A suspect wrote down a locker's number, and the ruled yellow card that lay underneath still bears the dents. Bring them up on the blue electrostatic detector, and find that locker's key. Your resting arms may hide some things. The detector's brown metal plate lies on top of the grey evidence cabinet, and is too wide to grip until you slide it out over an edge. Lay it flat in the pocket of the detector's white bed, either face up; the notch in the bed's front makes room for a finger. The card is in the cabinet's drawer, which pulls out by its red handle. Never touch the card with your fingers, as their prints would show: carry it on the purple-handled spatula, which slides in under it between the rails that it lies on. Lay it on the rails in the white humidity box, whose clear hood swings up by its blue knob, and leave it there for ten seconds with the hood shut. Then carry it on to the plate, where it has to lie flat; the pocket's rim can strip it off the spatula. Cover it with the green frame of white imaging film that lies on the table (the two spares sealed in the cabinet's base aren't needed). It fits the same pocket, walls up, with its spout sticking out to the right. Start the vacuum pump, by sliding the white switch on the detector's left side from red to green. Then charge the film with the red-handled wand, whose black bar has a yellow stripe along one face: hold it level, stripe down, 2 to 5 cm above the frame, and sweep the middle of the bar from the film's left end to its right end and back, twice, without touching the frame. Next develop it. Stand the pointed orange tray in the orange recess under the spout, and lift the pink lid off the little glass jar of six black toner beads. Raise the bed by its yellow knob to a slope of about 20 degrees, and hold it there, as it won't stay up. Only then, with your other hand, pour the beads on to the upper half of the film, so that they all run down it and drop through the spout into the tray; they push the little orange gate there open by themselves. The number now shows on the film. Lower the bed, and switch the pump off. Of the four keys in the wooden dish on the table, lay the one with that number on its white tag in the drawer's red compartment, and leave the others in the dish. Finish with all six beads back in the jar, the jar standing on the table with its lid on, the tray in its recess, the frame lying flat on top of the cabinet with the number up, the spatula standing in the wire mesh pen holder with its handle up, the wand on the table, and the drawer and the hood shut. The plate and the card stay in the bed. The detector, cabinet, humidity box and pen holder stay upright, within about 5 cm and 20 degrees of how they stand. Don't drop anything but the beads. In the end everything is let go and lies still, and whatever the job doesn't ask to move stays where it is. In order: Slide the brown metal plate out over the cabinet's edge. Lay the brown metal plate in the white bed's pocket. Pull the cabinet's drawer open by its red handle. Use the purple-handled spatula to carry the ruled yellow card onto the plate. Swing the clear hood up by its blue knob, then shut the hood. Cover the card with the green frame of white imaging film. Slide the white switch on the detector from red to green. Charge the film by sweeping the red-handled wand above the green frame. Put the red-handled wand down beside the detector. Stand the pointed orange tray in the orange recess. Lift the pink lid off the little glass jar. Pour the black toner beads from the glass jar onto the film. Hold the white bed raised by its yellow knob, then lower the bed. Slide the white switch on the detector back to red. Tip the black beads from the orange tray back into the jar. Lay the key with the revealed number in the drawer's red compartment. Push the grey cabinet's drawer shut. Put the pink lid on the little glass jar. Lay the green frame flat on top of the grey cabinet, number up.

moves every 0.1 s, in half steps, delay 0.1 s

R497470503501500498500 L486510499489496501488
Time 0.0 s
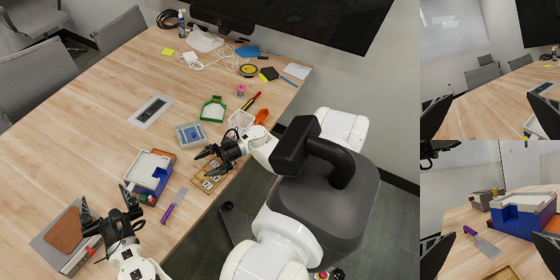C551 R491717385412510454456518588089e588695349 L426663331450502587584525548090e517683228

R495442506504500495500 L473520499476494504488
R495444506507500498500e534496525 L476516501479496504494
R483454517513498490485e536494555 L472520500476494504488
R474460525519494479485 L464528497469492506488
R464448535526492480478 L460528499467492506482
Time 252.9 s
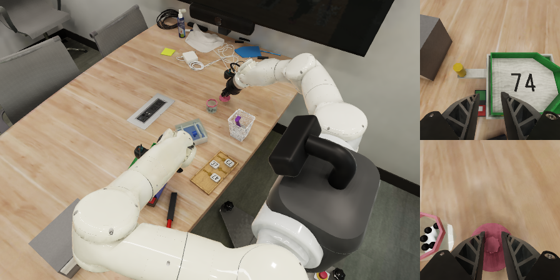C551 R519730504460583539569500572016e578634423 L442700367448583519533499594026e455613288

L499502502
hold
L498504496
L498504496
L499504494
L500504497
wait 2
R498456493500508500490
R494412485498516499490
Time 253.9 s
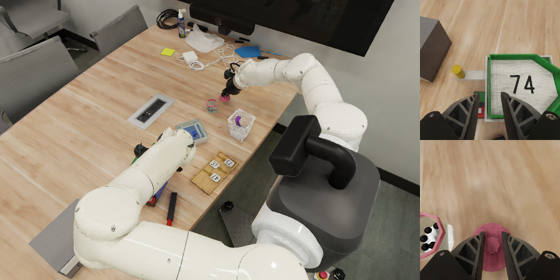C551 R520729504461583539570500571017e580633423 L441700368447583519533500594026e455613289

R478392477500518503490
R471400469499518504490
R468440451499520504490
R462472439500522503490
R464494433499518502490
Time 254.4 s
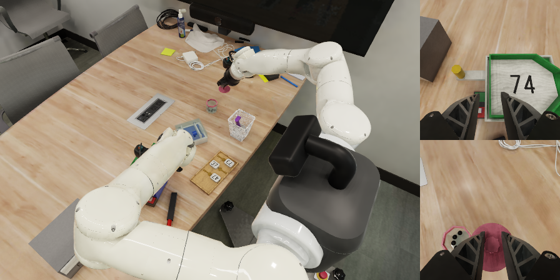C551 R517710496470584546583499556017e591624422 L441701367447583519533500594026e455613289

R466496437499518502490
R471504438499520502490
R467506440500516503490
R479506460500510500490
R486518476500508500490
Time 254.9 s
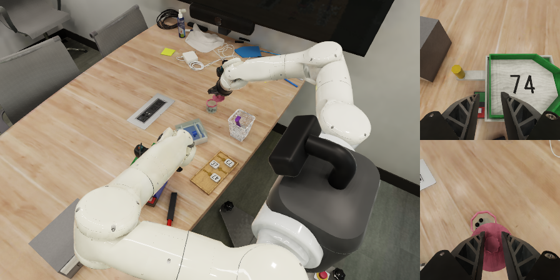C551 R510710481478583551591500541017e590624422 L441701367447583519533500594026e455613289

R490526484502512501490
R492530481500510500490
R494524485498508499490
R496520489500506500490
R498516493500506500490
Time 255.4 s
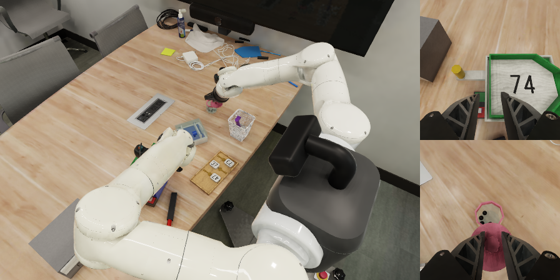C551 R508715478482583553594500533017e586625423 L441701367447583519533500594026e455613289

R499514494
R497510495500504500490
R498510496
R497512495500504500490
R497512495
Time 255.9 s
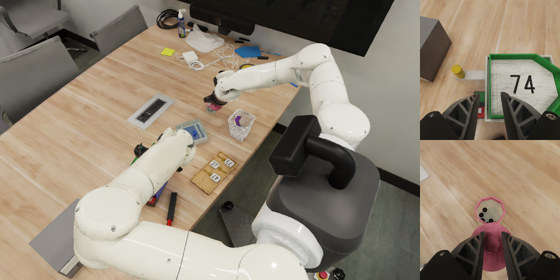C551 R507718476484583553596500529017e584626423 L441701367447583519533500594026e455613289

R497506497
hold
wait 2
R493504525
R487506548
R483504556
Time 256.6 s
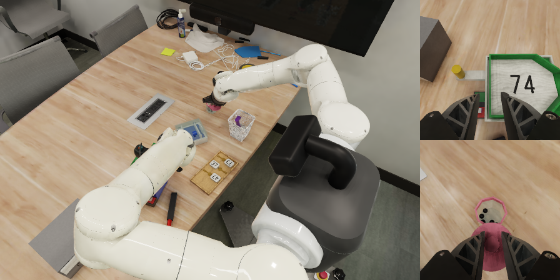C551 R506719479485583553596499529017e581627423 L441701367447583519533500594026e455613289

R485504547
R488502537
R493508528
R494514521
R494516513
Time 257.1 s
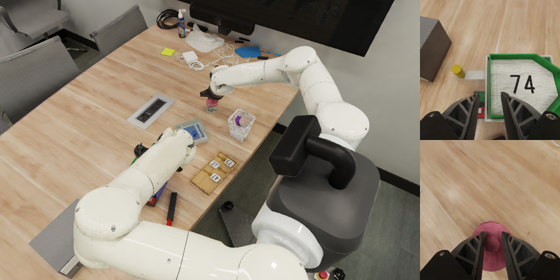C551 R503721489485583554596500528017e574629423 L441701367447583519533500594026e455613289

R496512512
R497508507
R497508503
R498510499
R498512499
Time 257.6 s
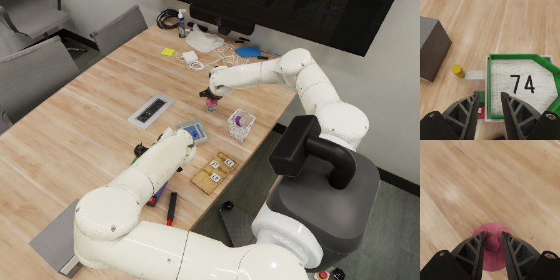C551 R503723491485583554596499528017e571630423 L441701367447583519533500594026e455613289

R498512499
R498510499
R500506500
hold
R500502500499502502526
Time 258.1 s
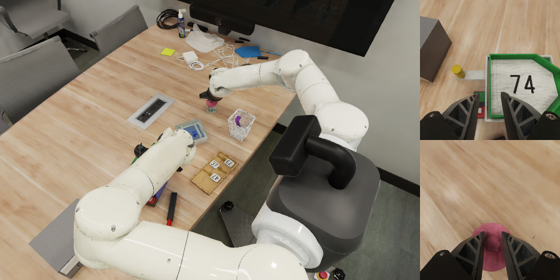C551 R503725491485583554596499528017e570631423 L441701367447583519533500594026e455613289

R498502499499502502526
R498502499500500500520
hold
hold
hold
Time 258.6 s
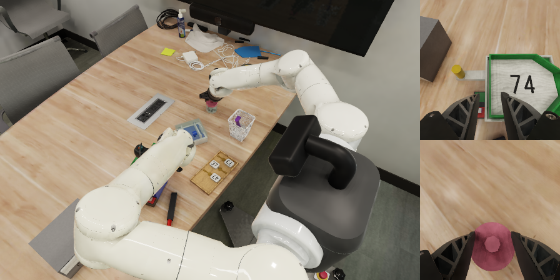C551 R503725491485583553596500528041e571631423 L441701367447583519533500594026e455613289

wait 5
R504474485 L487518503
R510450469 L475536508
R507444469 L475538506
R501440480 L479532506
R500432490 L479530506
R498430496 L479530506
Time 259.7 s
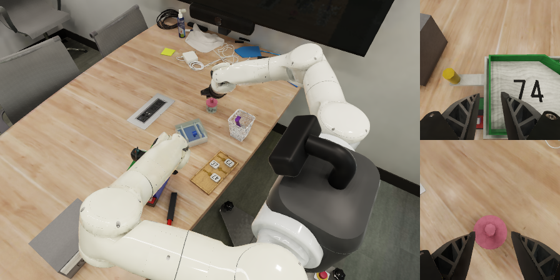C551 R505714486485583553596499528041e578626423 L437708369448583519533500594026e455617291

R498454496 L486520504
R498480499 L485522506
R501496498 L481526508
L485522503
L494508501499500502474
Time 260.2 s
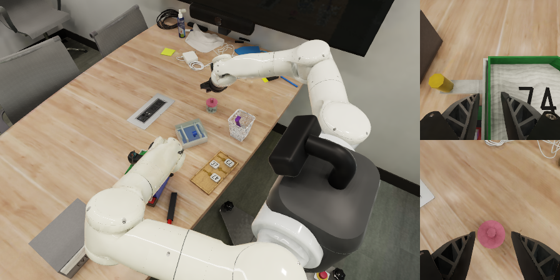C551 R504706485485583554596500528041e581623423 L433714371448583519533500594026e455621292

L499500502499500502474
L499500502500500500488e498508496
L499500502e497508495
hold
hold
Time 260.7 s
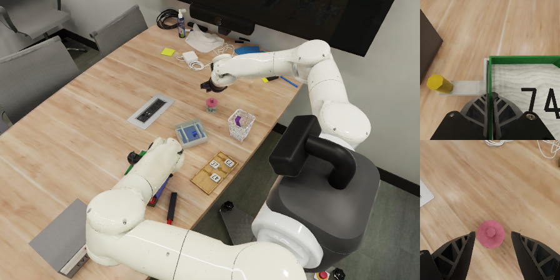C551 R504706485485583554596500528041e581623423 L432715371448583518533500594003e455623292

L499488502
L499480502
L499476502
L500480503
L502484501
L500484503
